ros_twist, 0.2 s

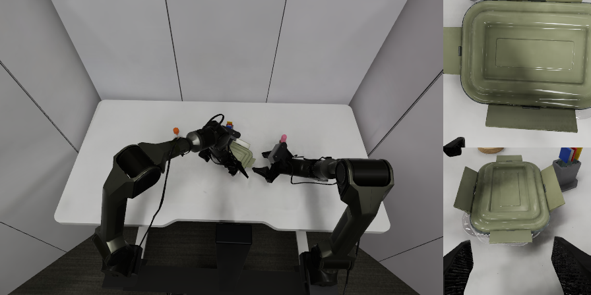R 332 -132 87, 41 75 -53, 88 -48 0, 65. L 317 11 84, 12 -5 -99, -49 -87 -1, 99. Camera -162 -14 910, 56 3 -83, 5 -100 0

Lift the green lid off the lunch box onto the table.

right_twist: {linear: {x: -0.001, y: 0.002, z: 0.001}, angular: {x: 0.00, y: 0.00, z: 0.00}}
right_gripper: {position: 0.064}
left_twist: {linear: {x: -0.001, y: 0.001, z: -0.006}, angular: {x: 0.01, y: 0.02, z: 0.01}}
left_gripper: {position: 0.100}
